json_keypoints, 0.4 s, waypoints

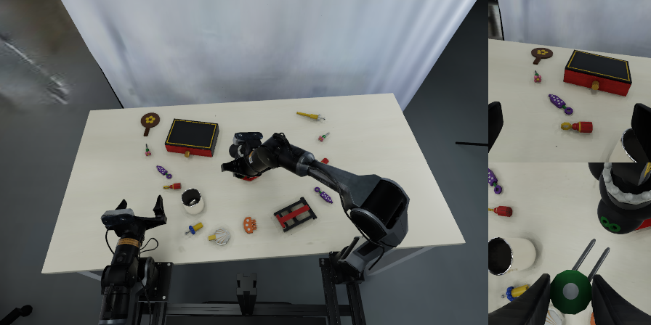R 264 1 193, 26 37 -89, 19 -93 -32, 31. L 182 294 188, 97 0 -24, 3 -99 10, 100. Camera -161 4 934, 53 -2 -85, -5 -100 -1
{"right": {"points": [232.9, -43.1, 300.3, 259.0, 24.4, 201.2, 268.7, -22.9, 184.7]}, "left": {"points": [65.7, 293.9, 217.4, 183.7, 234.6, 193.9, 180.4, 353.7, 182.2]}}

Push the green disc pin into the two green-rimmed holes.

{"right": {"points": [255.4, -30.5, 269.5, 272.5, 27.9, 164.2, 278.2, -9.7, 151.9]}, "left": {"points": [65.7, 293.8, 217.5, 183.7, 234.5, 194.1, 180.5, 353.7, 182.3]}}
